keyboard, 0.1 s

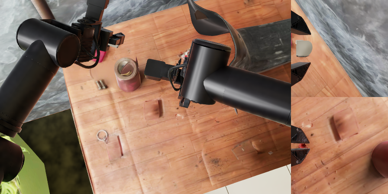R 120 920 268, 0 100 0, 25 0 97, 10. L -111 877 473, 18 83 53, 94 0 -33, 58. Camera 944, 0 96 29, 100 0 0

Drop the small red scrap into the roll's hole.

R> a2 r12 w1 x4 L> a9 r7 s5 i1
